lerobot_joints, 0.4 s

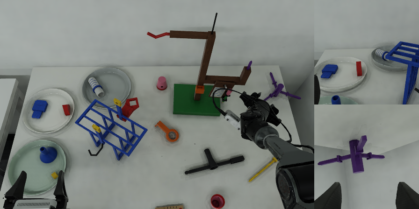R joints 9 107 -58 -89 33 -50, 457 -351 107, 68 -46 -57, 65 74 17, 48. L joints -2 -1 0 5 9 -7, 185 298 199, 100 1 -8, 1 -100 -2, 89. Camera -12 5 912, 50 0 -87, 0 -100 0
{"right_j1.pos": 8.8, "right_j2.pos": 107.0, "right_j3.pos": -57.9, "right_j4.pos": -88.7, "right_j5.pos": 32.9, "right_j6.pos": -49.9, "right_grip.pos": 54, "left_j1.pos": -2.3, "left_j2.pos": -0.6, "left_j3.pos": 0.2, "left_j4.pos": 4.6, "left_j5.pos": 8.7, "left_j6.pos": -7.1, "left_grip.pos": 100}

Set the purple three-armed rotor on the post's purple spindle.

{"right_j1.pos": 5.3, "right_j2.pos": 116.0, "right_j3.pos": -63.0, "right_j4.pos": -95.9, "right_j5.pos": 41.0, "right_j6.pos": -53.3, "right_grip.pos": 56, "left_j1.pos": -2.3, "left_j2.pos": -0.6, "left_j3.pos": 0.2, "left_j4.pos": 4.6, "left_j5.pos": 8.7, "left_j6.pos": -7.1, "left_grip.pos": 100}
